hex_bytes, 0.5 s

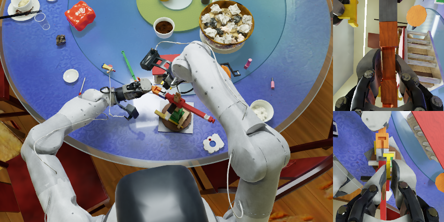R -6 879 452, -31 93 21, 55 0 84, 6. L -73 972 482, 97 -12 21, 14 99 -8, 19. Camera 1139, -1 93 36, 100 1 0

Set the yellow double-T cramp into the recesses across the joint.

82C7A39207F3805819FFF7FF7FF7FE800800800FFF
